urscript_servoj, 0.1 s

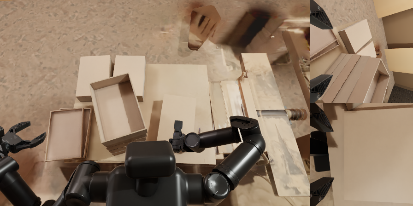R joints 98 -131 -52 -133 -142 -13 -63, 228 -135 114, 0 0 -100, -13 -99 0, 103. L joints 28 36 77 -119 11 48 -94, 264 550 427, 71 -41 -57, -49 -87 2, 103. Camera 1 -33 1341, 40 2 -91, 2 -100 -1
servoj([1.7183, -2.2853, -0.9110, -2.3144, -2.4757, -0.2288, -1.0910]) # right
rq_move(0) # right
servoj([0.4963, 0.6227, 1.3377, -2.0751, 0.1882, 0.8326, -1.6374]) # left
rq_move(0) # left

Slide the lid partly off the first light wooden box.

servoj([1.7451, -2.3052, -0.9003, -2.2745, -2.4619, -0.2309, -1.0632]) # right
